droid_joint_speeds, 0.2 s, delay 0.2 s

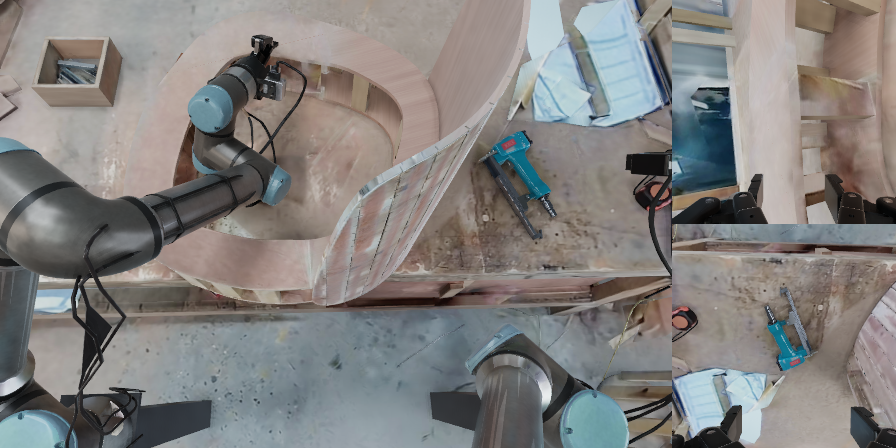R joints 44 -127 110 -95 -70 -42, 373 -512 437, 50 -1 -87, -1 100 -2, 88. L joints 53 -44 88 -193 -75 -98, 810 92 163, 82 -30 -48, -46 16 -88, 54. Camera 80 -16 999, 34 -3 -94, -3 -100 2

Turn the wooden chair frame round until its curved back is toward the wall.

[0.00, 0.00, 0.00, 0.00, 0.00, 0.00, 0.00, 0.01, 0.09, -0.12, 0.03, 0.00, 0.00, 0.55]
